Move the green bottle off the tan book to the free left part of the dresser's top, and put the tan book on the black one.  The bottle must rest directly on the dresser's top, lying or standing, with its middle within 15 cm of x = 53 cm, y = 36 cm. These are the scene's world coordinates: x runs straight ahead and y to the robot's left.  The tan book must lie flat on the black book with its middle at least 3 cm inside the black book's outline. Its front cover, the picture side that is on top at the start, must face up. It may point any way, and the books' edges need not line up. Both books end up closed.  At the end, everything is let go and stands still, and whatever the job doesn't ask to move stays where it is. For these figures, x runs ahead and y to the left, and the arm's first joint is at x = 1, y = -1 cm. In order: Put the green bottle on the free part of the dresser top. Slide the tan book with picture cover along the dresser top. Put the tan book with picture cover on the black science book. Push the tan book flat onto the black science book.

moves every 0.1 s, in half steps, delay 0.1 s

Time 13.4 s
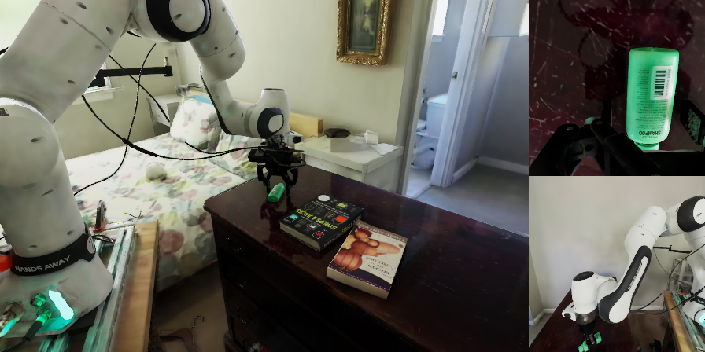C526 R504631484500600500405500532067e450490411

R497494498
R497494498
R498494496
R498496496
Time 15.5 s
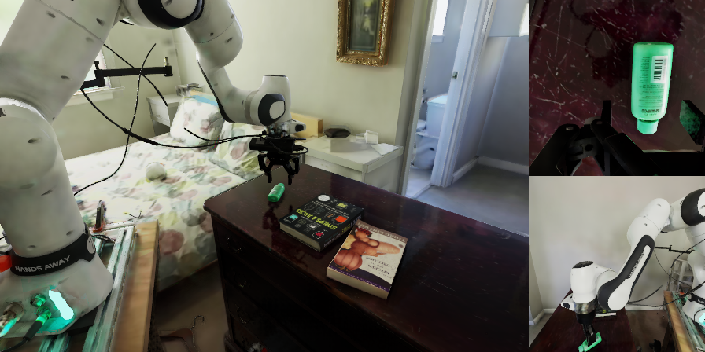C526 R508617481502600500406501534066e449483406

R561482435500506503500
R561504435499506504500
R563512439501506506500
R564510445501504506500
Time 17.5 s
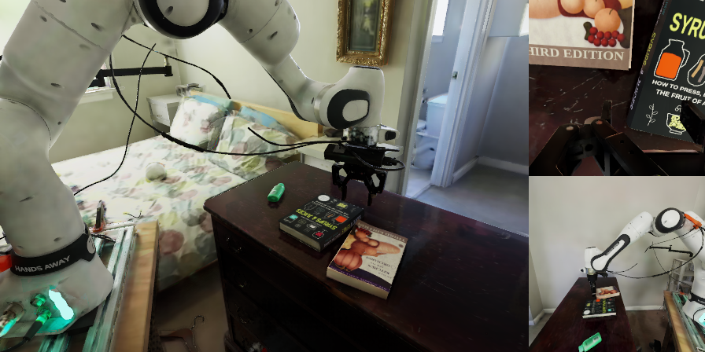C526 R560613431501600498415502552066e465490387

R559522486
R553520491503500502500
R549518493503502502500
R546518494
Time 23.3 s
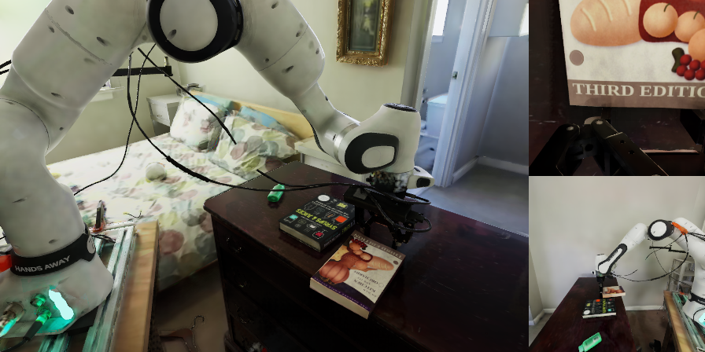C526 R564629404499600500426499567066e471496379

R487502474498508499500
R489502475498508499500
R490502476498508499500
R491502479498508499500
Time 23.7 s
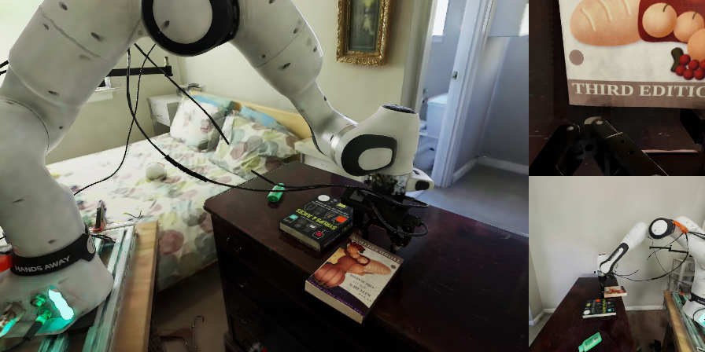C526 R562629402499600500427499569066e470494378

R494502484500506497500
R496504488
R499504492
R500504493
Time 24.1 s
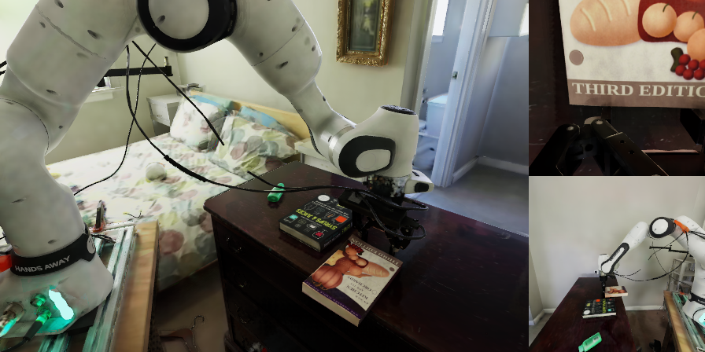C526 R562629400499600501428499570066e470493377

R500504493
R502504494
R502504494
R501502496
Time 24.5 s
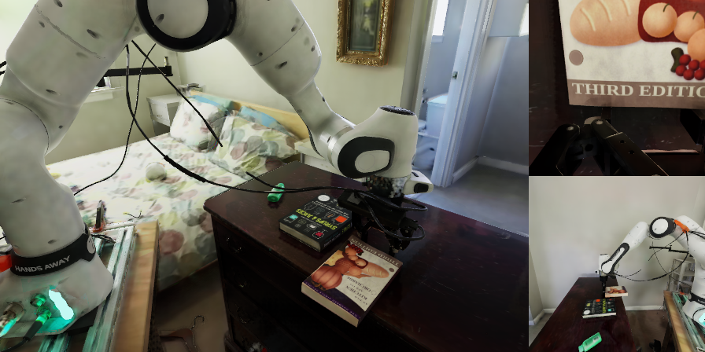C526 R561629400500600501429499570066e470493377

hold
hold
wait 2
R507472507509506504500
R511444513521512508500
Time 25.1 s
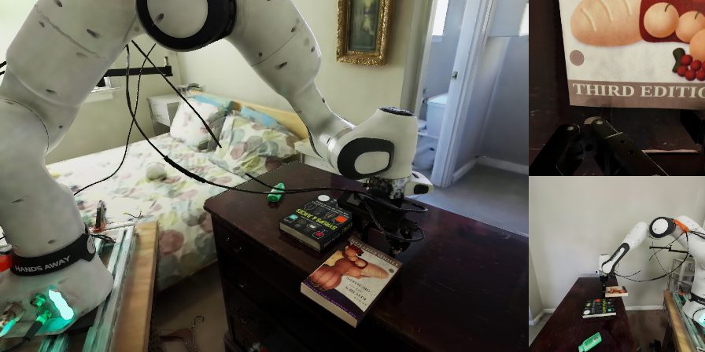C526 R561629399500600501430499571066e469492376

R511418515535516510500
R510398514544516514500
R493402495550516516500
R479416478552516517500
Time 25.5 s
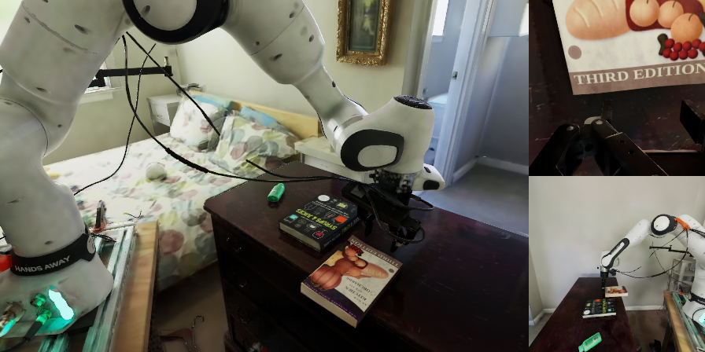C526 R563617399497598521441481578066e467488367

R461440458550516516500
R445458446548514515500
R449472461539508511500
R446472462537508509500
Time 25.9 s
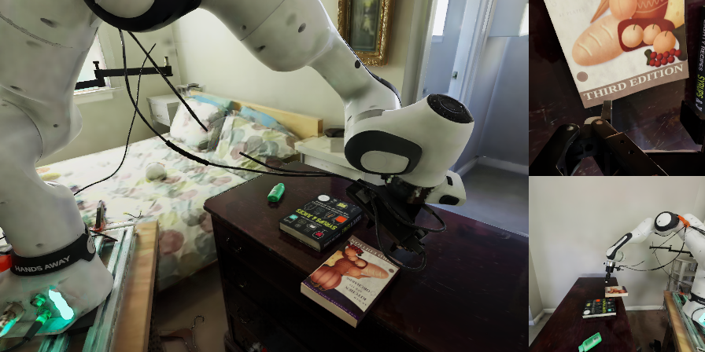C526 R558613390494591540451462578066e465484357

R445466463540508509500
R454464475534506507500
R455460463537508507500
R452458456541510507500
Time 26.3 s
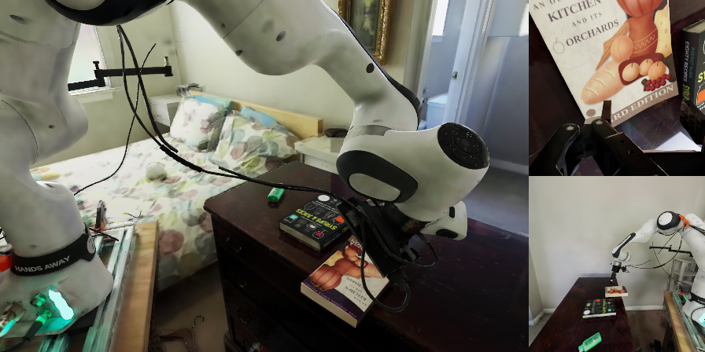C526 R551611382493584554459448575066e462482348

R462460468537508504500
R460460459538508505500
R458458455541510505500
R467460467537508504500
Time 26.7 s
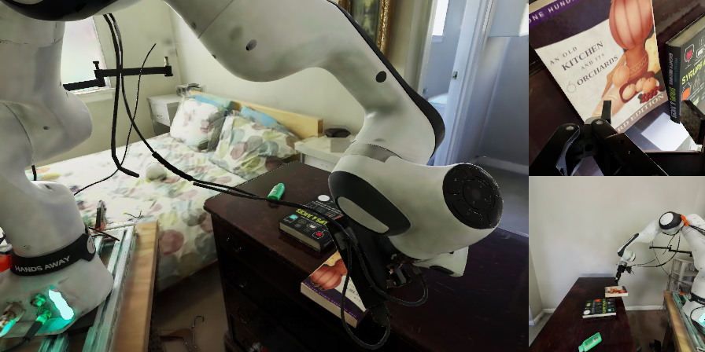C526 R543609374494574567468435569066e458481339

R466462458538510502500
R466462451540512502500
R472464460537508499500
R474472450542512500500
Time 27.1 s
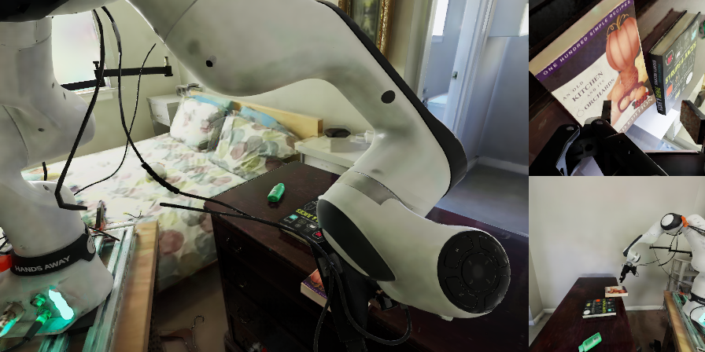C526 R536607365497562578477423560066e455482332

R477482442545514502500
R488488457539510501500
R494502449542512500500
R502508442546514501500
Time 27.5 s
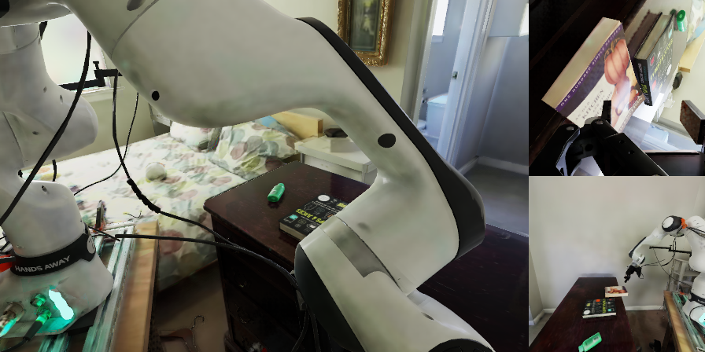C526 R529606357501549587485414549066e452485323

R511522436552518503500
R515536430555520502500
R522554442555522502522
R526562460552520500522
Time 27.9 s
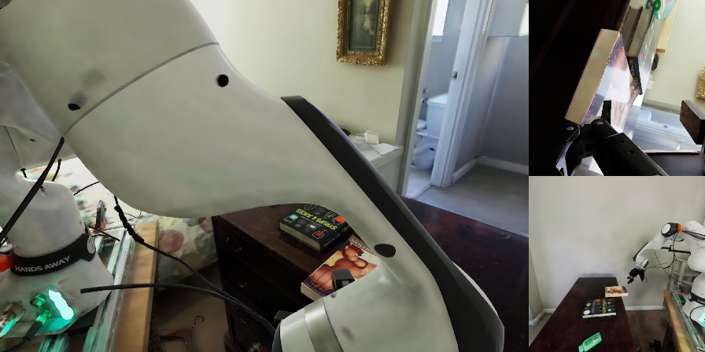C526 R526612348510528595497404529074e452498312

R530558475546516498519
R534548487540512496510
R536536491531508495500
R534524490526508494500
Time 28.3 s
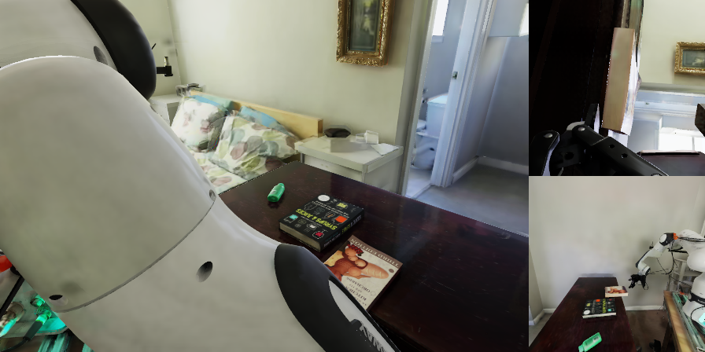C526 R526621348516515598501401515088e453511306

R533514489522506493500
R529506486519506494500
R528504485519506494500
R526502484519506494500
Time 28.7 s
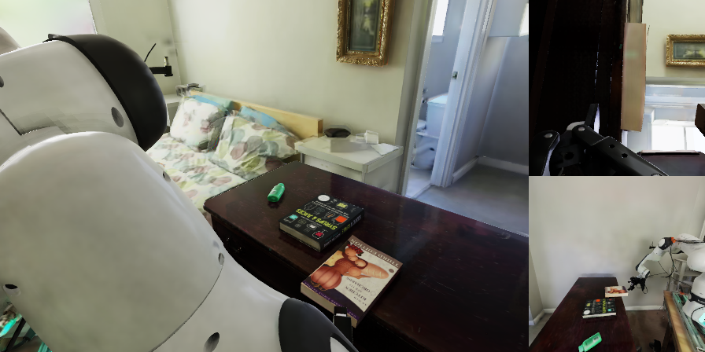C526 R527626349519509598502400509088e454519304

R525502486518506496500
R523502485518506496500
R523496485516504494500
R523492485515502493500
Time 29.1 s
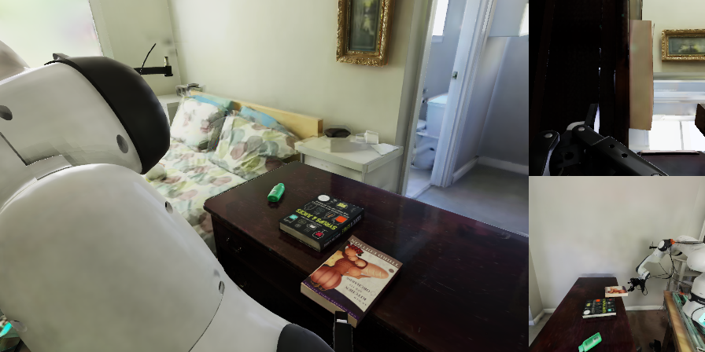C526 R527628349521506598503400505088e454522304

R523488485512502494500
R523484485510502493500
R523484485510502493500
R520482485510502493500
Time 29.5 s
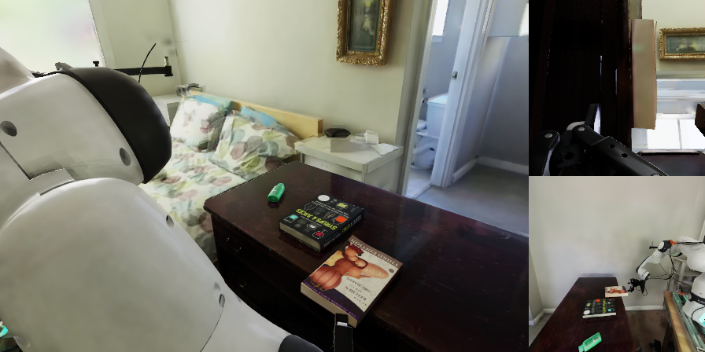C526 R528628348521503598503400503088e454525303

R520488485509502494500
R516492487505502496500
R513496489
R506498495
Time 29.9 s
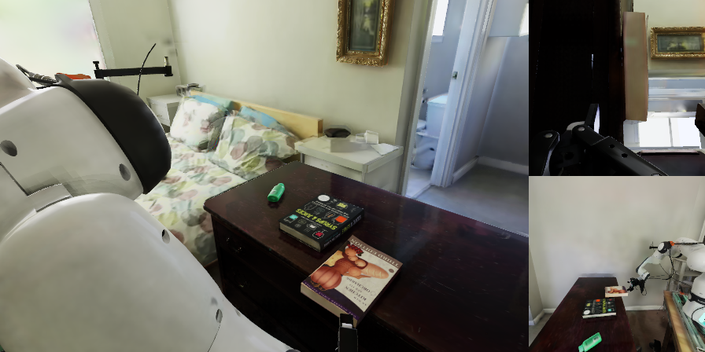C526 R530627347522500598501400500088e453527302

hold
hold
R498500503
R496500502
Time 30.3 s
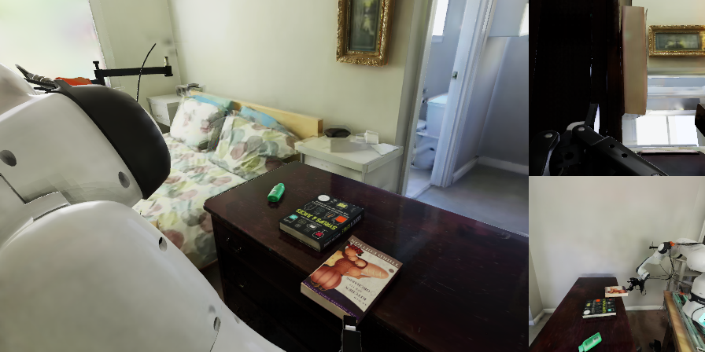C526 R530626347522500598500400499088e453527302

R496500502
R496500502
R496500502
R496500502
R496500502
R496500502
R496500502
R496500502
R496500502
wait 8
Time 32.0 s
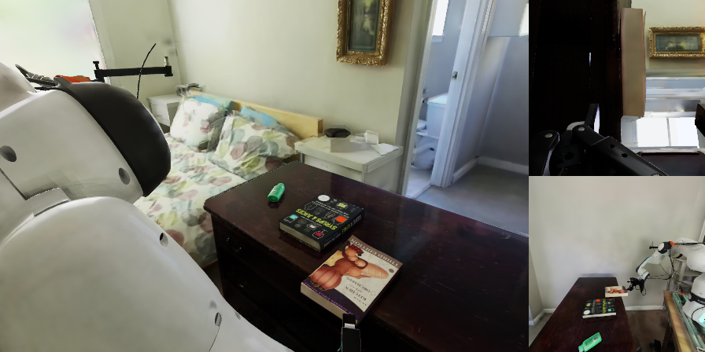C526 R530626347521500598501400500088e453527302

R498504499
R501504498
hold
hold
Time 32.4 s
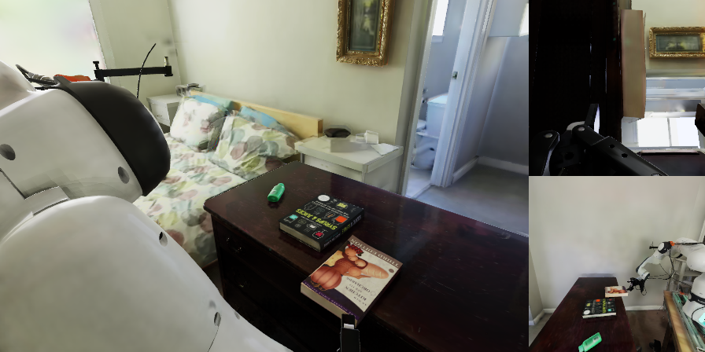C526 R530626347521500598501400500088e454527303

hold
R511506520
R518510537
R518508537
R519504543
R520498541
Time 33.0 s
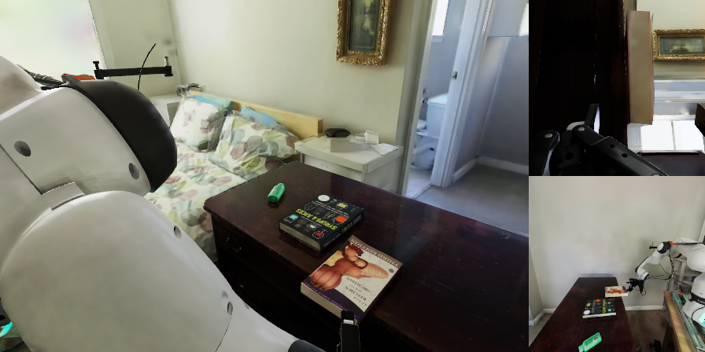C526 R531628351519502598502400502088e455527304

R521494537502506497500
R518492533503506495500
R516492526503506495500
R515492520503506495500
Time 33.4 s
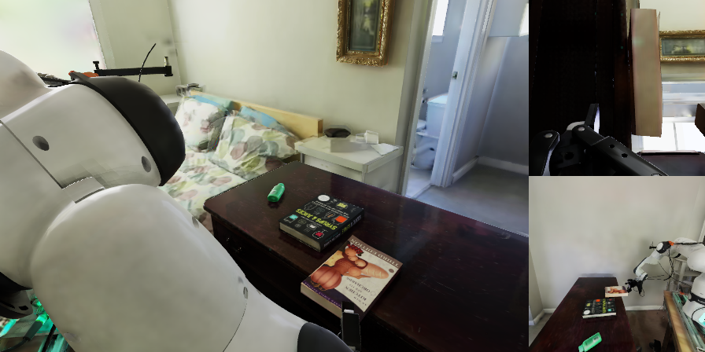C526 R532628357519502598502400501088e456526305

R515492520503506495500
R515492520503506495500
R515492520503506495500
R514492518502506494500
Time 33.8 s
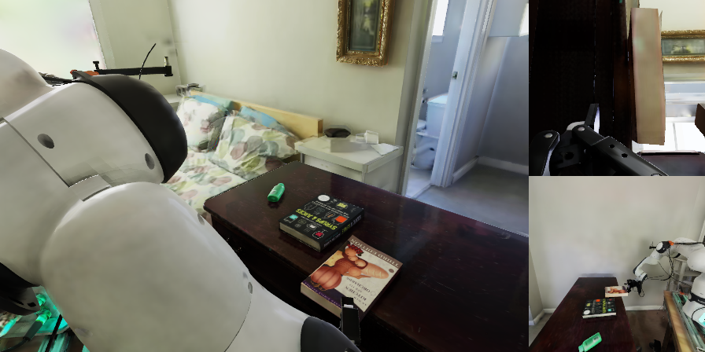C526 R532628359519501598503400501088e457526306

R516492516502506494500
R515492510502506494460
R513490506502506497460
R512490504502506497460
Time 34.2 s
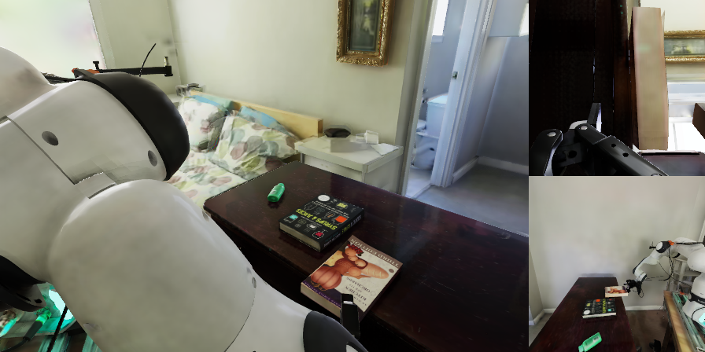C526 R533628360519502598502400501071e457526306

R512492504503506495460
R510492503502504497460
R506496502502504497460
R503498500501502498460
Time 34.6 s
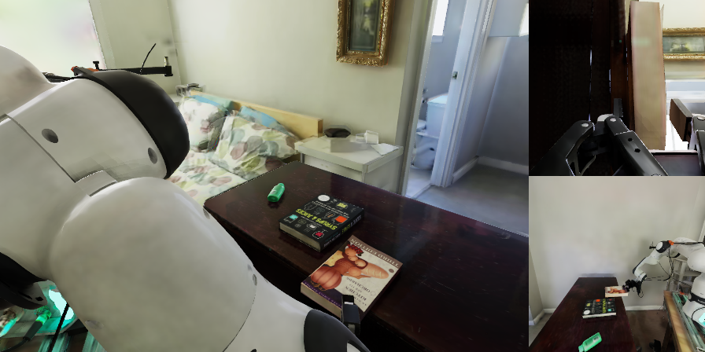C526 R534628361521501598501400501039e457526306

R501498498501502498461
R500500497500502500470
R500500497500500500470
R500500497500500500470
